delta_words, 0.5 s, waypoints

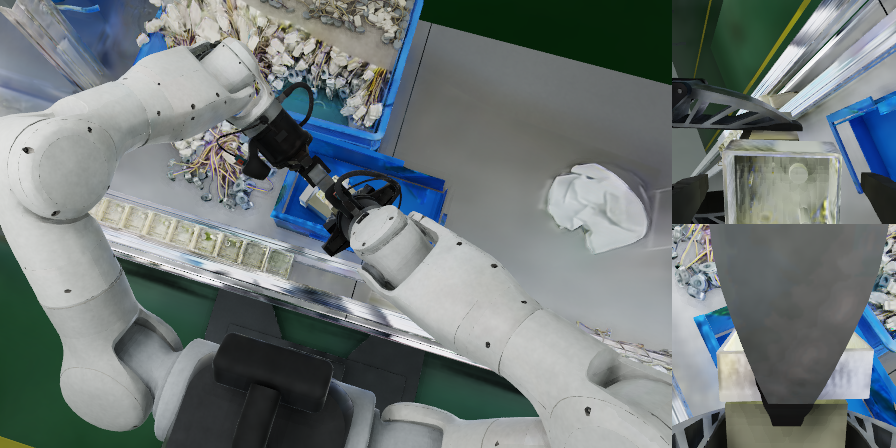R 24 822 237, -25 84 48, 72 -17 67, 42. L -4 803 267, 63 56 -54, -29 81 50, 79. Camera 1114, 1 97 25, 100 -1 0

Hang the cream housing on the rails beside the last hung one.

R right 0 tipaway 0 close 13 L right 1 near 1 tipaway 0 close 40
